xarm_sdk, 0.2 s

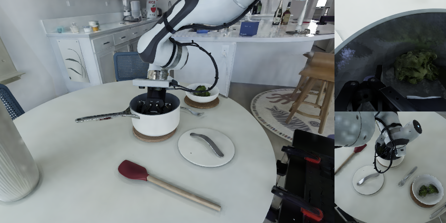R 652 72 38, -20 52 -83, 95 31 -4, 80. Camera 281 493 445, 50 -70 -51, -82 -57 -2
arm.set_servo_cartesian([652.0, 72.0, 38.5, -177.3, -33.6, 106.7])
arm.set_gripper_position(781)

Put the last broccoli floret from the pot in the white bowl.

arm.set_servo_cartesian([655.8, 77.4, 27.4, -179.2, -34.1, 107.7])
arm.set_gripper_position(776)
